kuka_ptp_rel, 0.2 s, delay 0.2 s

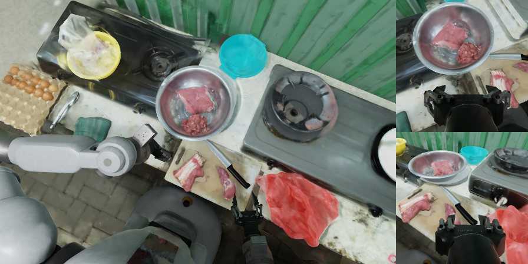R joints -122 57 34 138 12 -29 -10, 282 -176 105, 68 34 -65, 49 -87 5, 60. L joints 41 -26 23 -138 -121 41 -75, 327 163 134, 37 -11 -92, -35 -94 -3, 102. Camera 237 -18 988, 20 10 -97, 42 -91 0

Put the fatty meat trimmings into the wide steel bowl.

R: PTP_REL {A1 4.17, A2 -3.55, A3 -2.53, A4 -0.46, A5 1.60, A6 -4.18, A7 -0.65}
R: GRIP(57.7)
L: PTP_REL {A1 -13.23, A2 -4.01, A3 14.08, A4 2.76, A5 -5.70, A6 -6.85, A7 -1.47}
